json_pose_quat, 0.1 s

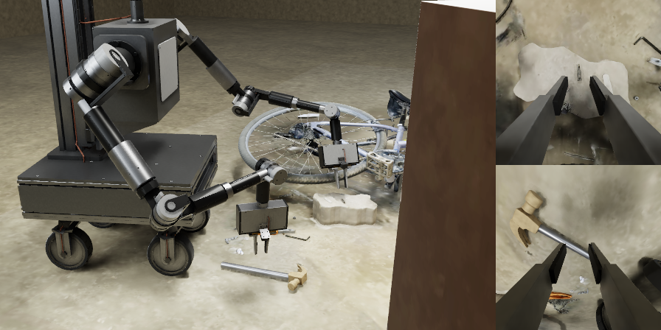R 410 -192 130, -3 10 -99, -94 -35 -1, 26. L 689 334 150, 15 -38 -91, -94 -35 -1, 26. Camera 535 -1711 970, -10 93 -34, 99 11 0
{"right": {"position": [0.410, -0.192, 0.130], "rotation": [0.033, -0.819, 0.571, 0.042], "gripper": 0.026}, "left": {"position": [0.689, 0.334, 0.150], "rotation": [0.116, 0.803, -0.559, 0.173], "gripper": 0.026}}

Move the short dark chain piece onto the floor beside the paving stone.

{"right": {"position": [0.410, -0.195, 0.129], "rotation": [0.031, -0.817, 0.574, 0.043], "gripper": 0.027}, "left": {"position": [0.690, 0.326, 0.129], "rotation": [0.114, 0.815, -0.540, 0.177]}}
